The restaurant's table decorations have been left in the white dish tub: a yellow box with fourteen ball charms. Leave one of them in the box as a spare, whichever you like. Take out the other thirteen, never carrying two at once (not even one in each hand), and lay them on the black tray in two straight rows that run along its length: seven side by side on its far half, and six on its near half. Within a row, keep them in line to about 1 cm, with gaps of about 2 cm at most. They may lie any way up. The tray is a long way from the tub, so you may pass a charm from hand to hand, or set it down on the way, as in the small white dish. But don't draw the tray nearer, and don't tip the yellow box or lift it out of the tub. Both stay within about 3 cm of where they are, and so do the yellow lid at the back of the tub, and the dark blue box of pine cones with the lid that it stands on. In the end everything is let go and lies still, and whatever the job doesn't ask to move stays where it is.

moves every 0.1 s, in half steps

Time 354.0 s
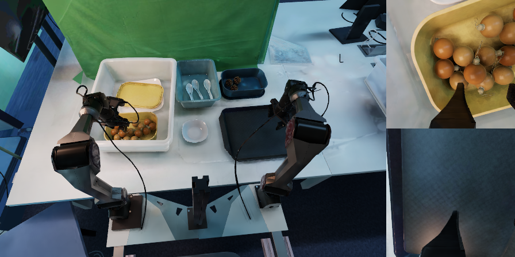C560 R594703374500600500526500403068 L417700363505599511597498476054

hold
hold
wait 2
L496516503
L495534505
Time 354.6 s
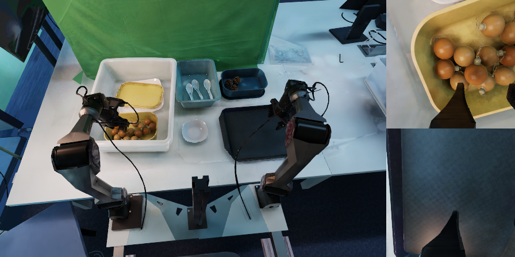C560 R594703374500600500526500403068 L417701364505599511597498476054

L496558509
L496576511
L498564511
L499548508
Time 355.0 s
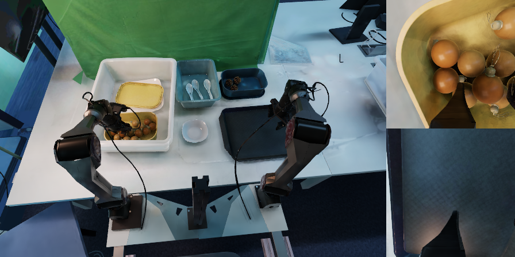C560 R594703374500600500526500403068 L416712365505599511597498476054

L499524506500500502473
L501510504500500502473
L500504502500500500487
L500502500500502500492
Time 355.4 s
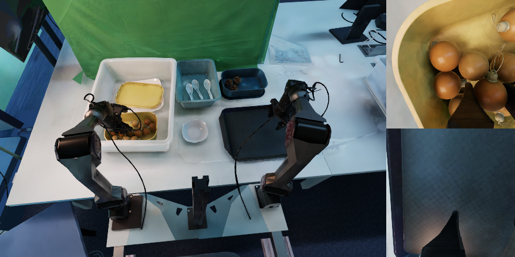C560 R594703374500600500526500403068 L416714365505599511597498476036

L500502500500502500492
L502502500498500500492
hold
hold
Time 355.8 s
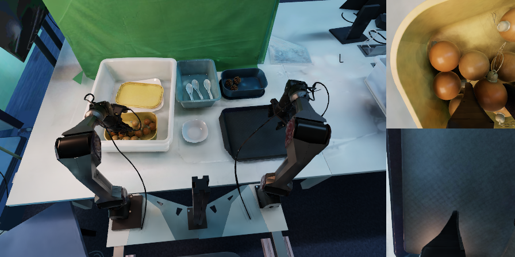C560 R594703374500600500526500403068 L416714365505599511597498476036

L500480498
L499462496
L503418495502502500490
L507380493
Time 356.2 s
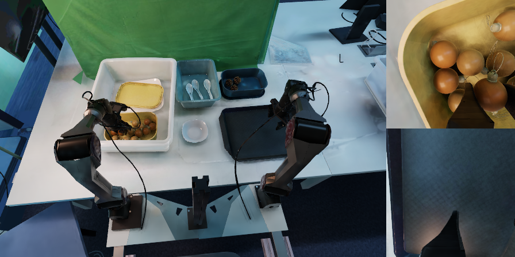C560 R594703374500600500526500403068 L417708365505599511597497475036

L541366501509520496490
L572372507515536491490
L602394514520548488490
L620410521526550485490
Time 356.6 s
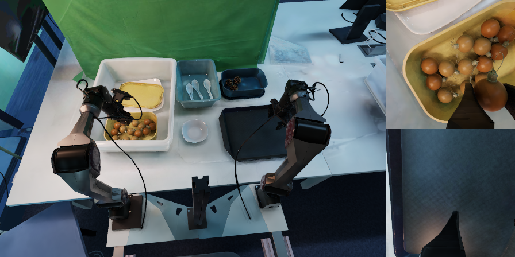C560 R594703374500600500526500403068 L427690367512598517591496458036

L601432518522540488490
L576448514519530490490
L542464507511518496490
L521474502508510499490
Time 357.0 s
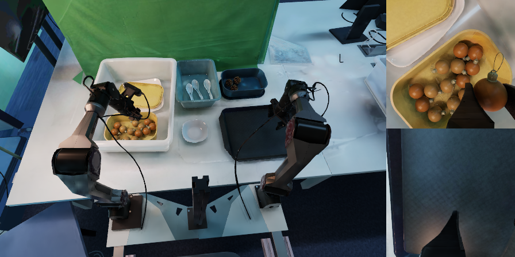C560 R594703374500600500526500403068 L438685369520596522583495445036

L510480500504504499490
L506482499
L506482499
L506484499
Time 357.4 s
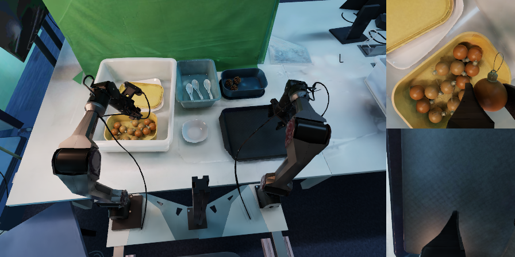C560 R594703374500600500526500403068 L439684370520595523583496444036

L506486497
L504492497
L502496500
hold
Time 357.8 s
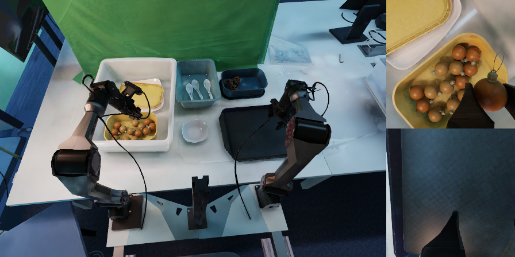C560 R594703374500600500526500403068 L439682369520595523582496443036

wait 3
L522494500502502500490
L547488500502504498490
L591478497504508497490
L622470498506510497490
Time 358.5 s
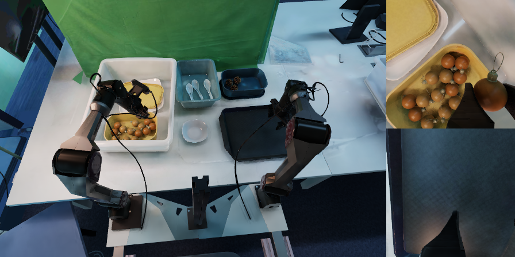C560 R594703374500600500526500403068 L450679369523594524579496439036

L642474498506510497490
L648482499504510497490
L651502503502510498490
L654516506504510497490
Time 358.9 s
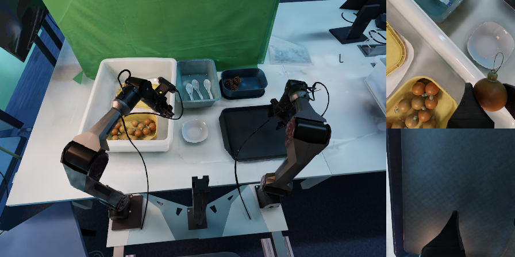C560 R594703374500600500526500403068 L476675367528593524573495432036

L654530508506508497490
L654540510508508497490
L652552511508508497490
L651560513508510497490
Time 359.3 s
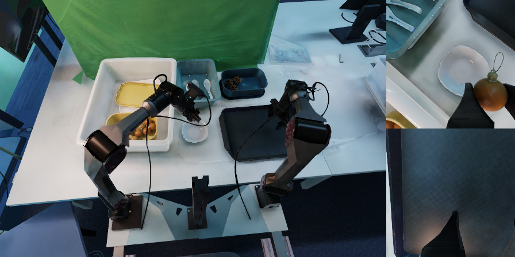C560 R594703374500600500526500403068 L499680367531592523568495427036

L649564513509510496490
L650566511509510496490
L650566511509510494490
L650566511509512494490
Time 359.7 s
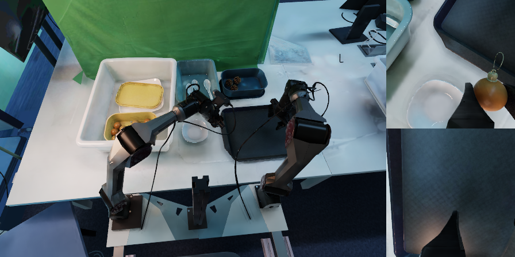C560 R594703374500600500526500403068 L525691367535591523562496422036

L646574510509512494490
L644580508509512494490
L613596508508508497490
L585608509506504499490
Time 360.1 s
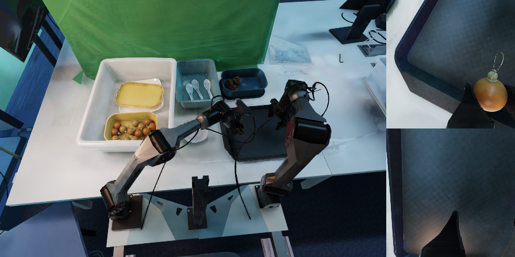C560 R594703374500600500526500403068 L550706366539589523555497417036

L547592510
L523568514
L511534514504498497517
L505514513504498497517
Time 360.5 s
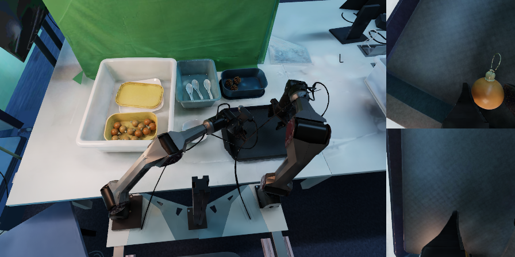C560 R594703374500600500526500403068 L554716366539589523555498416046

L502510510504498499510
L500510510
L500510510
L499510508
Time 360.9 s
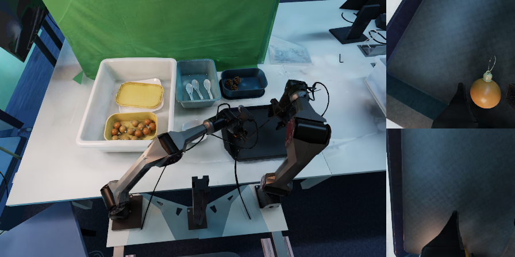C560 R594703374500600500526500403068 L555716367540589524555498416051

L499512506
L499512504
L498510502
L498504500
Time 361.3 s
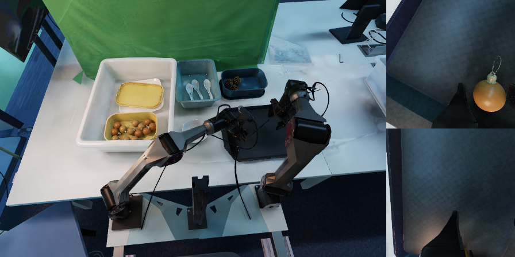C560 R594703374500600500526500403068 L554718368539589525555499417051

hold
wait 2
L493472497
L489448494
L453410490498490498500
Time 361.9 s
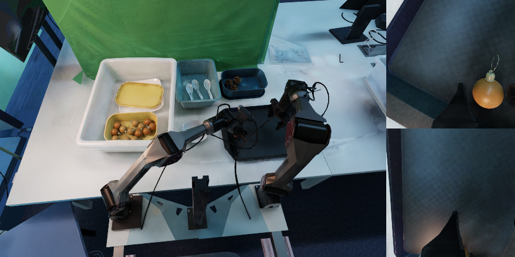C560 R594703374500600500526500403068 L553715367539589525556499417051

L421380488496480499500
L380386492492470501500
L351406497492462501500
L333428500490458502500
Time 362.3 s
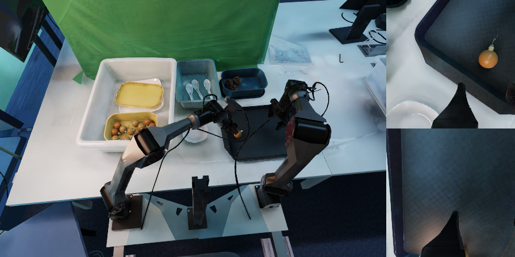C560 R594703374500600500526500403068 L535697365534590527568496427051

L331438499490458502500
L335434500492458499500
L337432499492458499500
R475502498 L333438496490458502500
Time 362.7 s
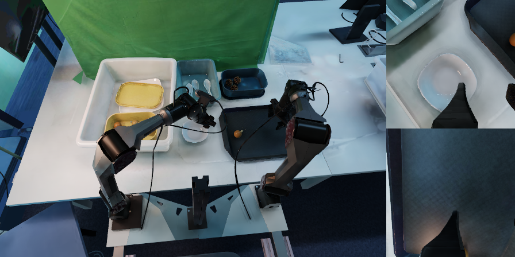C560 R594703374500600499526500403068 L508686365527591531584493446051

R450506495 L328446493488458502500
R398512488 L325458488489458504500
R357516484 L324468486488458502500
R334518484 L328478483488460502500
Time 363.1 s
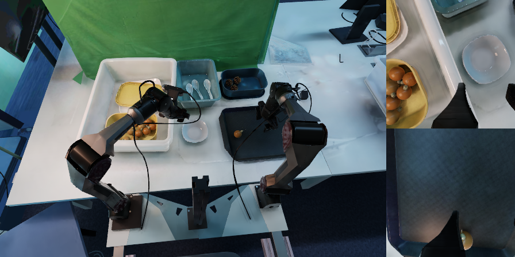C560 R577705371499600497526497403068 L479679365518593533595493468051

R330520484 L330486481486460501500
R365516486 L364492480488468500500
R398512488 L397496482490478500500
R446510494 L446498485494490501500
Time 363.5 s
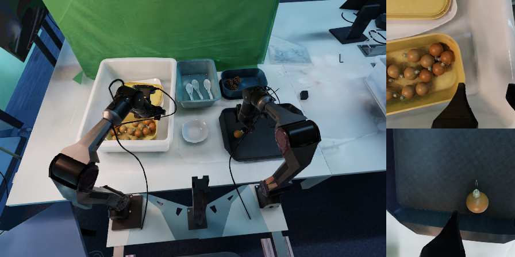C560 R555707369500600498525498403068 L457677364512594532599492488051

R475508498 L477498486
R492506503 L494498487
R496504503 L496498489
R497502505 L496498491
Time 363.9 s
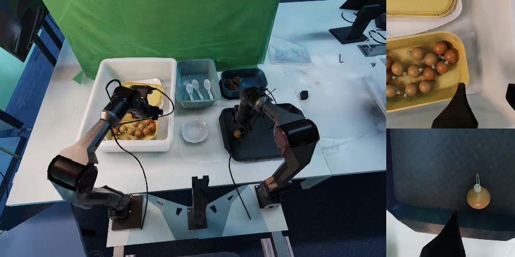C560 R553707369500600498525498403068 L456677364511594532599492489051

R496502503 L496498491
R498502502 L499498492
L499498494
hold
